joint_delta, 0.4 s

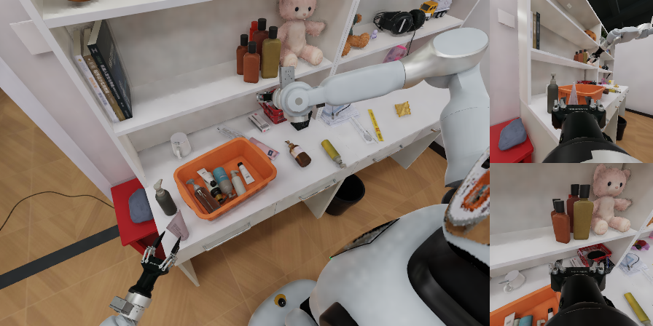R joints 44 52 -88 102 135 9 72, 671 -246 351, 78 -32 -54, -39 -92 -1, 79. L joints 77 -52 -38 -67 -43 -19 72, 461 306 117, 61 -79 2, -79 -61 5, 61. Camera 86 246 895, 51 -33 -79, -55 -84 0

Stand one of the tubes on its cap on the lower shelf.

R462357394615344572434501 L390557601663496430602499
